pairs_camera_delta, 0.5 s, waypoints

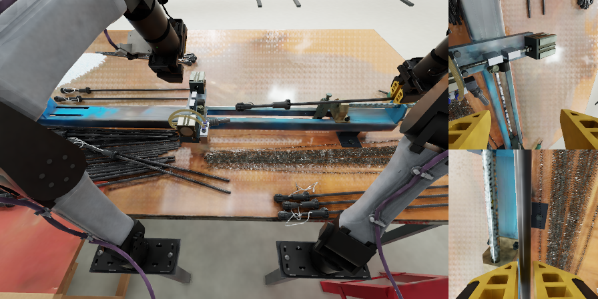R 470 -141 531, 5 41 91, 5 91 -41, 8. L -112 -214 487, 11 5 99, 8 -100 4, 57. Camera 551, -1 -61 -80

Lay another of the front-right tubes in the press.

R: position x=-168 y=-49 z=-10 rotation rx=+4.2 ry=-0.4 rz=+4.5 grip=-8 | L: position x=+26 y=+19 z=-28 rotation rx=-4.2 ry=-5.6 rz=-3.5 grip=+1
